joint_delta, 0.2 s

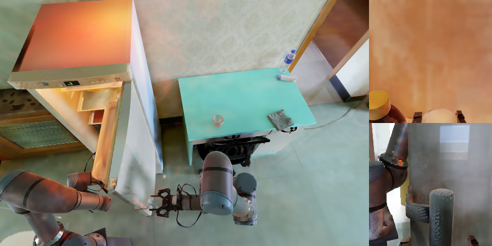R joints 153 -62 150 -254 -85 -181, 81 60 195, 36 90 -26, 93 -37 0, 61. L joints 53 -66 149 -220 -137 -146, 304 148 131, -3 -88 -47, -100 3 1, 37. Camera -138 -43 1331, 47 -17 -86, -35 -94 0

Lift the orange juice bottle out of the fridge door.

R500507500494500500527 L500445499553500500463
